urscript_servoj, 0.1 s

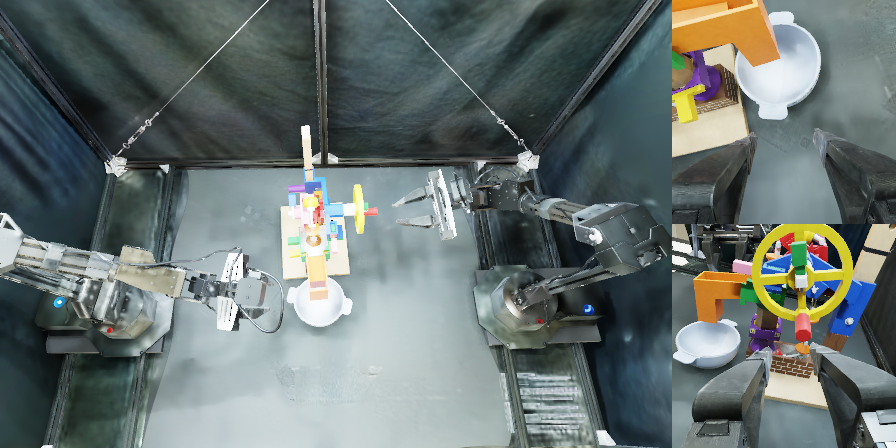R joints -68 -7 56 98 77 -151, 167 -167 208, -14 99 -8, 97 16 21, 28. L joints -5 -22 49 19 24 -9, 0 124 144, 8 -65 -76, -97 12 -20, 44. Camera -251 -6 1043, 43 -2 -90, -2 -100 2
servoj([-1.1851, -0.1231, 0.9759, 1.7191, 1.3370, -2.6357]) # right
rq_move(138) # right
servoj([-0.0901, -0.3764, 0.8534, 0.3392, 0.4158, -0.1628]) # left
rq_move(71) # left

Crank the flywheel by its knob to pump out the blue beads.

servoj([-1.1487, -0.0452, 0.9845, 1.8288, 1.3503, -2.6228]) # right
rq_move(117) # right
rq_move(66) # left
